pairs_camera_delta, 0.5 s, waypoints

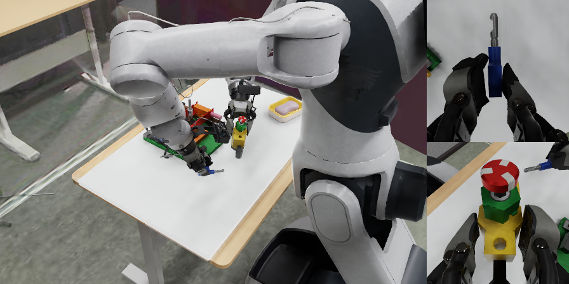R 83 -31 1257, -4 86 -51, -100 -7 -5, 45. L -26 84 1168, 40 59 70, 25 66 -71, 13. Camera 883, 0 -77 -64

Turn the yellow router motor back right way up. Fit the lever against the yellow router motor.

R: position x=-44 y=-106 z=-49 rotation rx=+20.2 ry=-25.4 rz=+11.6 grip=-45 | L: position x=-19 y=-198 z=-38 rotation rx=+16.7 ry=-13.8 rz=+22.2 grip=-13
